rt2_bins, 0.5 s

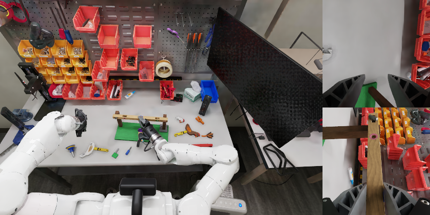R 527 49 162, 78 62 0, 2 -3 100, 23. L 461 358 201, 57 1 -82, 82 3 57, 33. Camera -81 -61 1046, 62 -2 -78, 0 -100 3

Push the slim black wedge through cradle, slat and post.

0 121 123 127 129 128 128 155 125 119 124 133 128 123 148
